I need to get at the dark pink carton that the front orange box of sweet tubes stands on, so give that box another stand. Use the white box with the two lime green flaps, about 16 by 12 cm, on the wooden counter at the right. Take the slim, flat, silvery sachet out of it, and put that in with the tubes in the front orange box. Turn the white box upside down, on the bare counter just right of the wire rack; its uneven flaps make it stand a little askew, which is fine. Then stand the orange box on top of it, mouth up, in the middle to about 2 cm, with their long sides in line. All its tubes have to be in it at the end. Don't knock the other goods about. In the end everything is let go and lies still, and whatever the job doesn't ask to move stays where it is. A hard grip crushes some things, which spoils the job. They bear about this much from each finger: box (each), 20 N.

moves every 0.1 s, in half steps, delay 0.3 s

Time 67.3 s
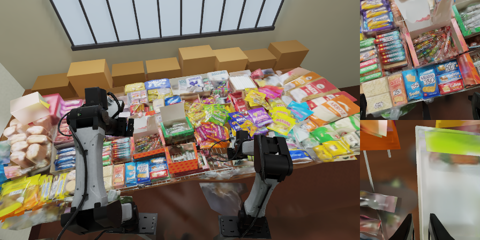C551 R578735369505593537599492507017 L440641352501586551600500499098

hold
hold
hold
hold
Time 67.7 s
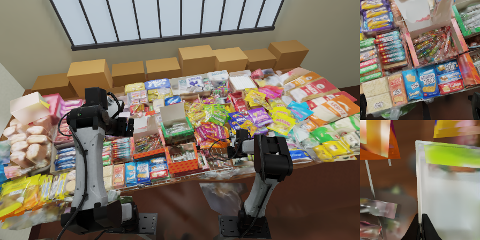C551 R578734370505592539599491507003 L440641352501586551600500499098

R499486506
R501476508504500499500
R505466507
R507458505
R509450508506500499500
R510444512510500500500
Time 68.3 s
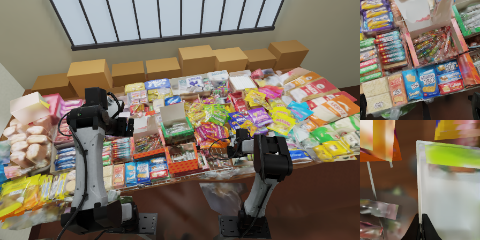C551 R578733371505592539599491507003 L440641352501586551600500499098

R508464501504500499500
R504486487498500500500
R504492487
R505490493
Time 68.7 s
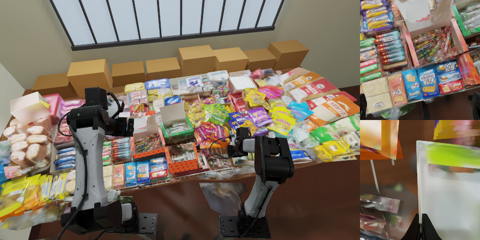C551 R578730370505592538599491507003 L440641352501586551600500499098

R505490493
R505490493
R505490493
R505490493
R505488495
R505490495
R505496495
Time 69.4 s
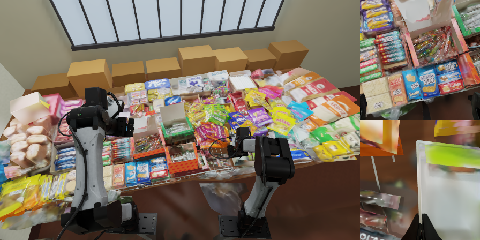C551 R578730369505593536599492507003 L440641352501586551600500499098

R505500495
R503502494
hold
hold
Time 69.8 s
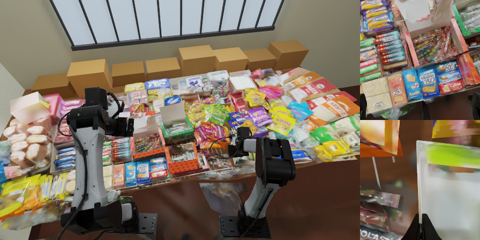C551 R578729369505593537599491507003 L440641352501586551600500499098

hold
hold
R502502490500504500500
R502506478498506498500
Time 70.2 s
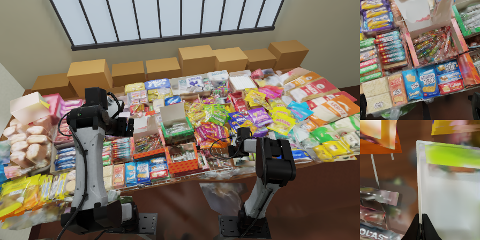C551 R579729368505593537599491507003 L440641352501586551600500499098

R504498474503514494500
R508486479509522493500
R514476488515534493500
R517472495522542492500
R526470500530556491500
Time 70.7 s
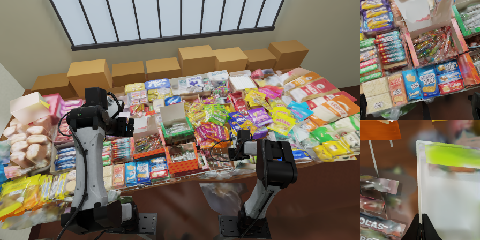C551 R579729364507593536599491505003 L440641352501586551600500499098

R534468504536566492500
R541464507542574493500
R545460510548578492500
R543458507550578492500
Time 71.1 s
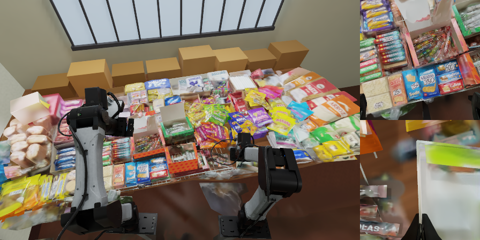C551 R582724363519587546598487484003 L440641352501586551600500499098

R544458504552578495500
R545462500553576497500
R543464499555574497500
R539466495559572500500
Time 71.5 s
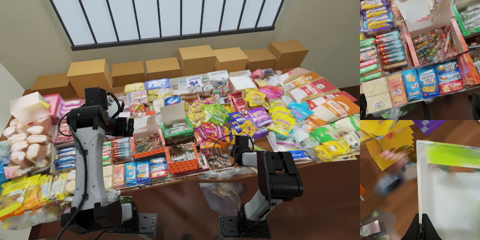C551 R587719367540573556586493449003 L440641352501586551600500499098

R538468492560570502500
R537474488560568504500
R535472488564564505500
R530470493570562508500
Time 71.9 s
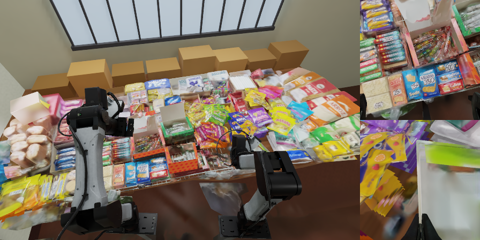C551 R592710370560553560564514424003 L440641352501586551600500499098

R527468497574560509500
R521480496574556509500
R517484497574554509500
R511498494570550508500
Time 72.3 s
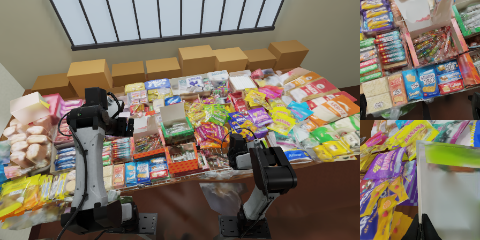C551 R597703372577532555535550421003 L440641352501586551600500499098

R510504492572546508500
R506516489570544508500
R502526486567542510500
R498526489561536509500
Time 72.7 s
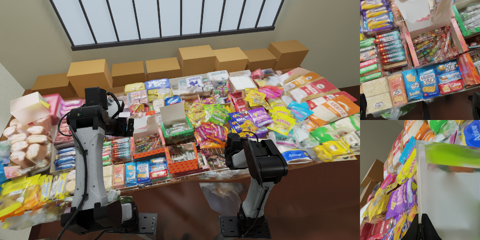C551 R600699373587518546517576437003 L440641352501586551600500499098

R495524493557530508500
R494526497546524506500
R492530501536518504500
R491536505524512502500
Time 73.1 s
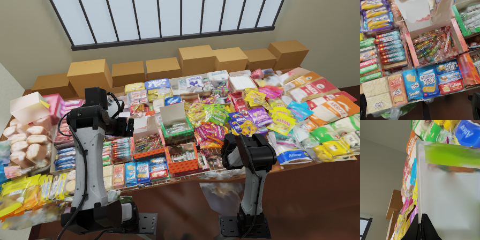C551 R602701373594509534504594465003 L440641352501586551600500499098

R488544510510506502500
R492534511504502501500
R494520511
R495514507
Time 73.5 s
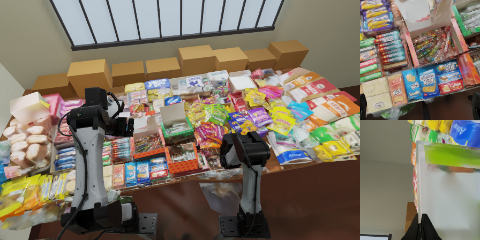C551 R602703373596505527499598483003 L440641352501586551600500499098

R493516507
R491518507
R491518507
R491518507
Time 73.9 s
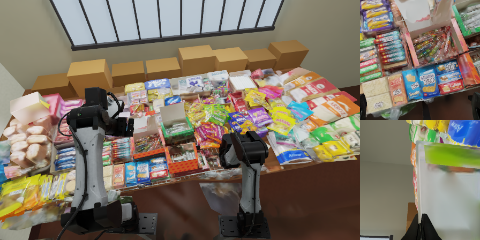C551 R602704374596505527499599485003 L440641352501586551600500499098

R491518507
R493514503
R496508501
R496502499
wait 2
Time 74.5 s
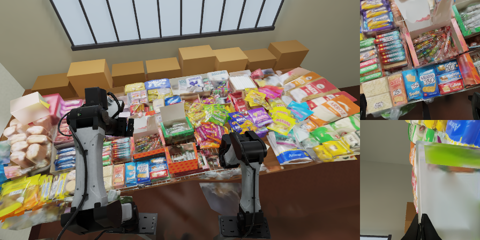C551 R602706375596505527499599484003 L440641352501586551600500499098

hold
hold
R500504500
R500508500502502500500
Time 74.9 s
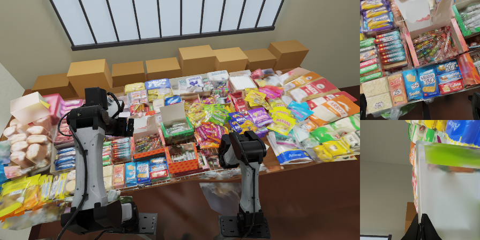C551 R601706375596505527499599484003 L440641352501586551600500499098

R500512500
R500510500
R500506500502500500529
R500504500500500500529
R500504500500500500514
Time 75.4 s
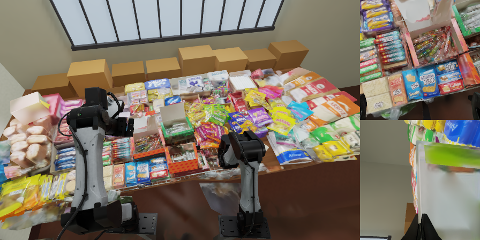C551 R601707375596505526499599484003 L440641352501586551600500499098

hold
hold
hold
R497498495500496500500
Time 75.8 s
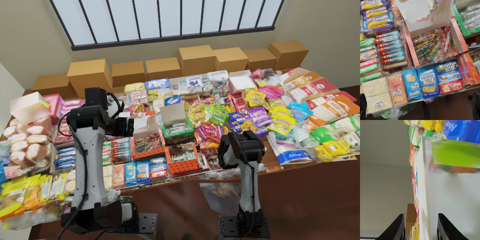C551 R601708375597505526499599485032 L440641352501586551600500499098

R493494491500494502500
R484496485497490504500
R478494486501486506500
R464482488508476514509
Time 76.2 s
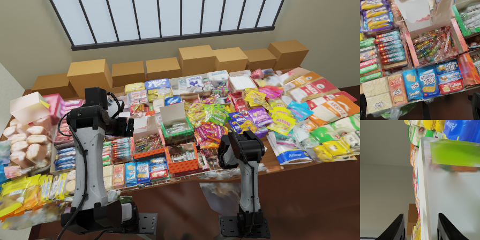C551 R601707375596505526499599486032 L440641352501586551600500499098

R454480484507470517509
R448484481495462515510
R449490479482456513506
R471500483448446497506
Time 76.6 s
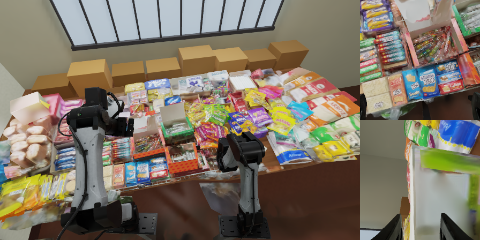C551 R597709371594509533498598479039 L440641352501586551600500499098

R488502488425436485500
R497500491417430476505
R501496492418428472500
R499492492420426470506
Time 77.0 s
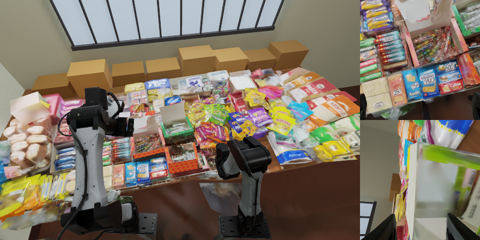C551 R590709366584519551501593464049 L440641352501586551600500499098

R498492489424424471500
R498490489428420469505
R496492489430416468500
R495488495435410464506
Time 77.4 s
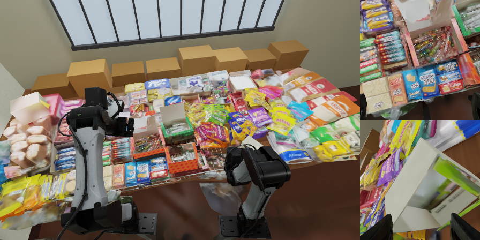C551 R592710362569535563527569433056 L440641352501586551600500499098

R496480501441406464505
R497478506452400463506
R498472510461394465500
R499482506469388470506
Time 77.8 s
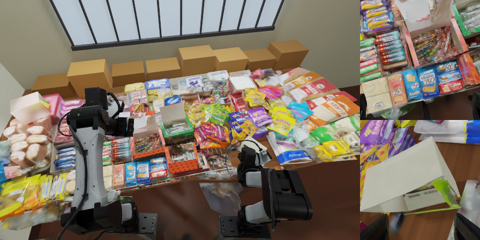C551 R595710356551555566559534427063 L440641352501586551600500499098

R497490504476384474505
R503486509490384478506
R507486509497384479500
R512486510509388481506
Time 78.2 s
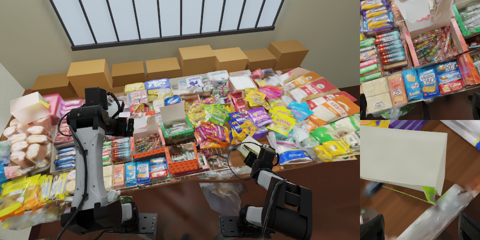C551 R600712352529570566588508453071 L440641352501586551600500499098

R518482513520392481505
R520484516531400483506
R521486518541408485500
R520484524556420491505
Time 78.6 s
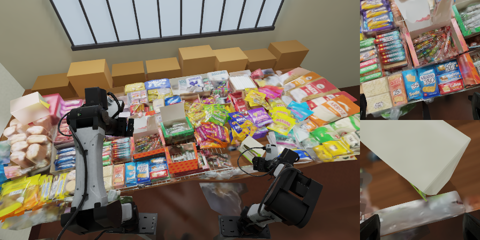C551 R606714349498577564600503499079 L440641352501586551600500499098

R518482527567430497500
R518480527571442500505
R518480527571454502500
R518480523561466500500
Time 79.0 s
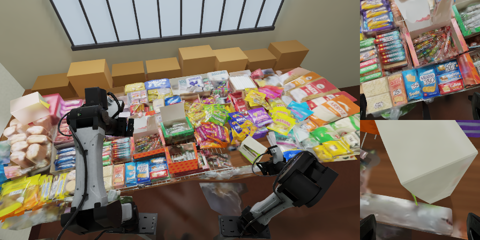C551 R613718351469567568590499543086 L440641352501586551600500499098

R517482517551474501500
R514482513538482501500
R515484509532488501500
R509486506522494504500
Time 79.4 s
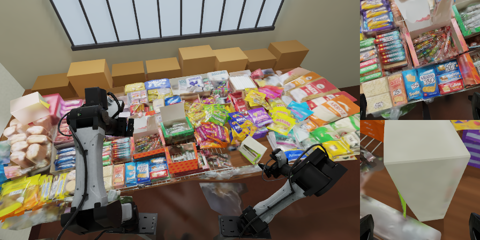C551 R616721354453550573581492558090 L440641352501586551600500499098

R506490503511498506500
R504488503509500506500
R504486503509502506500
R504486501509502506500
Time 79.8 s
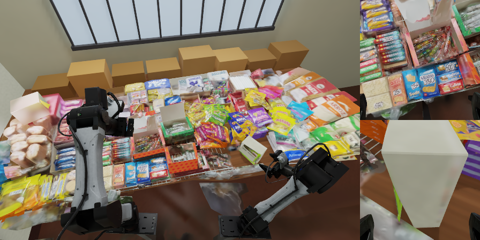C551 R617722355447543573577488563090 L440641352501586551600500499098

R504484501507502505500
R504484501507502505500
R504484503509502506500
R504486501508502503500
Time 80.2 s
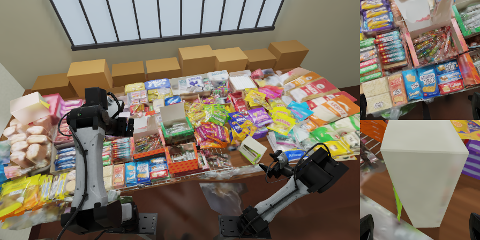C551 R617722355447543573577488563090 L440641352501586551600500499098

R504490501506502503500
R502494500
hold
hold
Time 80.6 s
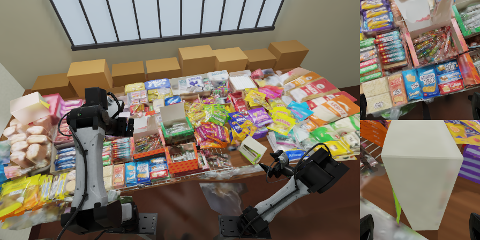C551 R617721355446540574577488563090 L440641352501586551600500499098

hold
hold
R492502499498500502500
R484502499495500503500
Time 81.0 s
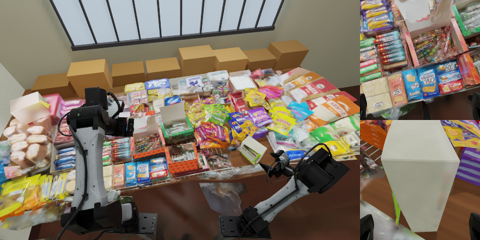C551 R617720356446539575577488562090 L440641352501586551600500499098

R477500506495500505500
R469498515495500507500
R466500521495502507500
R461500526494502509500
R461500524492502509500
R465498524494502509500
R468500523495502507500
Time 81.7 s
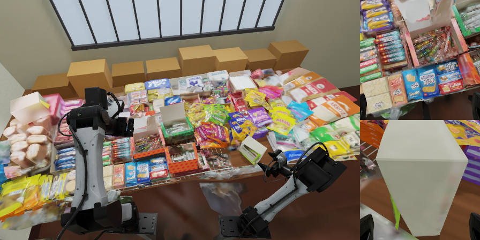C551 R615722358447539575578489562090 L440641352501586551600500499098

R470502519495500505500
R475500514497500504500
R480500509498498500500
R483500503498500502480
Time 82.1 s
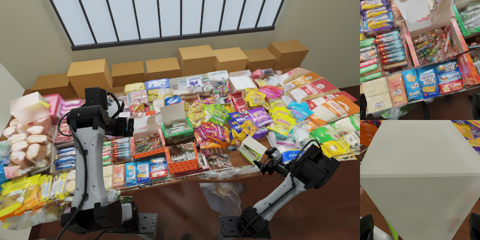C551 R612725362446539575578490561090 L440641352501586551600500499098

R484500501498498502480
R484500501498498502491
R484498501
R486498500
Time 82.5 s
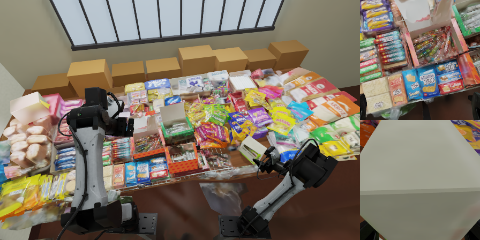C551 R611725363447539575578489561075 L440641352501586551600500499098

R486498500
R488498500498500502488
R492498501498500500488
R498496500498500500494
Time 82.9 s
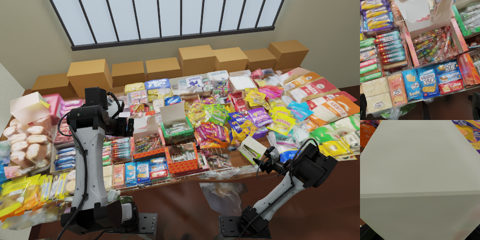C551 R610725363446539575578490562070 L440641352501586551600500499098

R500494502
R502496502
R502496502
R506486501503500496507
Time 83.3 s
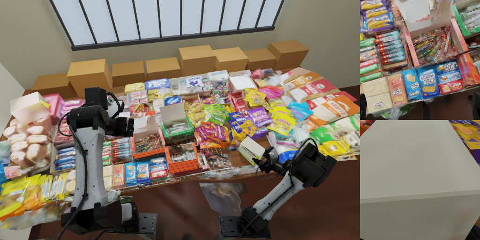C551 R609725363446539574578491562062 L440641352501586551600500499098

R508474499505502495500
R513464498507502493500
R517462495507502495500
R515476494502502498500
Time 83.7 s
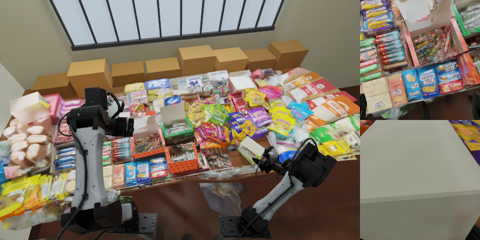C551 R609724363446540574578490562062 L440641352501586551600500499098

R517490495502502500500
R521494497
R522494502505502497500
R522492504505502495500
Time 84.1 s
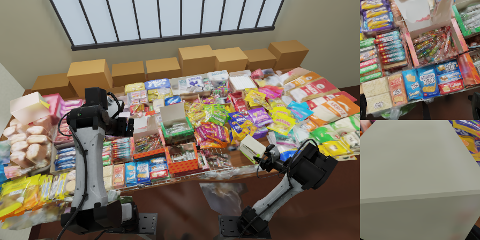C551 R608720363446540574578491562062 L440641352501586551600500499098

R520494503505502495500
R520494503505502495500
R520494503505502495500
R518494503505500495500
R510496502
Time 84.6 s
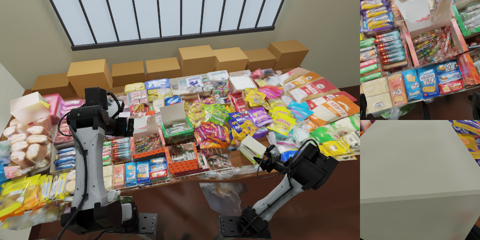C551 R609720362446540574578492562062 L440641352501586551600500499098

R504500501
hold
hold
R493506495
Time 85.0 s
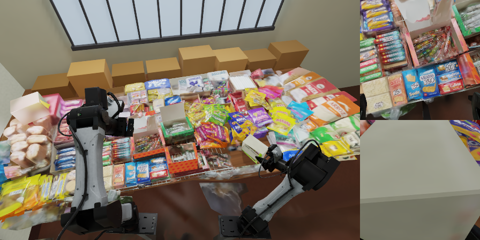C551 R611719363447540575578488561062 L440641352501586551600500499098

R488510488498500500500
R485508481496500489500
R482508477495502481500
R482498473496502465500
R481494470498500455500
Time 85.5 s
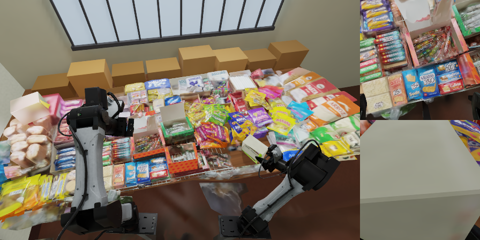C551 R611720362447540575578488562062 L440641352501586551600500499098

R477496468495500448500
R477502468496502442500
R475508471494502440500
R474514475494504442500
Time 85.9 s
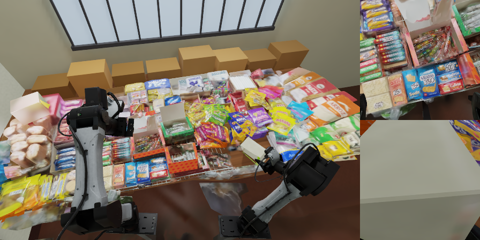C551 R610717358459549577574469560062 L440641352501586551600500499098

R475520479494506442500
R477526482492508442500
R480530484491508444500
R484532487491510444500
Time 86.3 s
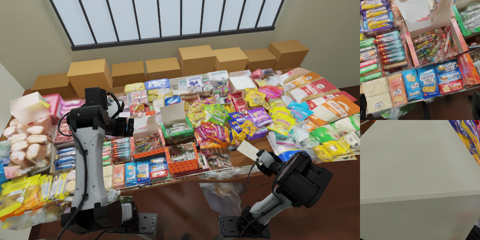C551 R607715355475557579561446558062 L440641352501586551600500499098

R486538489491510446500
R486546489489510447500
R489544492488510451500
R492548490488510453500
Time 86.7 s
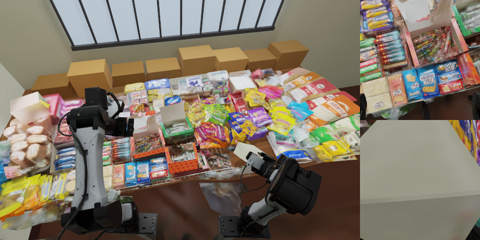C551 R603717356496559580538426556062 L440641352501586551600500499098

R492544490491510460500
R492540490492508464500
R491536494492508474500
R492532499495506483500
